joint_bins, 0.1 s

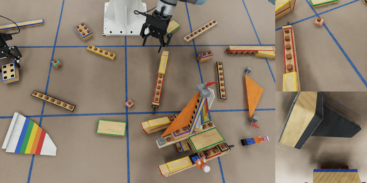R joints 14 -114 89 0 59 239, 363 -582 29, 68 20 -71, -29 96 0, 85. L joints -11 -107 -118 -107 -75 -52, 315 118 121, 40 -24 -89, -49 -87 2, 79. Camera 851 -9 816, -41 6 -91, 5 100 5

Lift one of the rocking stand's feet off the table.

128 128 128 128 128 128 246 132 124 137 106 134 147 230
